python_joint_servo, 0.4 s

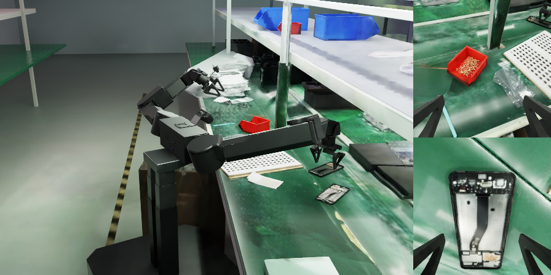R joints -109 35 118 -70 66 19 -82, 668 -272 33, -2 -1 -100, -18 98 0, 94. L joints 72 -81 -37 92 108 -27 -73, 517 398 228, 62 -56 -55, -67 -74 0, 99. Torso joints 239. Base. Camera -597 -1526 776, 44 83 -34, 88 -47 0
right.servo_j([-1.911, 0.608, 2.057, -1.220, 1.156, 0.324, -1.426])
right.gripper.move(0.094)
left.servo_j([1.250, -1.406, -0.648, 1.603, 1.889, -0.464, -1.275])
left.gripper.move(0.099)
torso.move(0.239)
base.move(0.000, 0.000, 0.000)

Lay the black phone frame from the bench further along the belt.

right.servo_j([-1.963, 0.763, 2.075, -1.331, 1.199, 0.243, -1.441])
base.move(0.000, 0.000, 0.003)
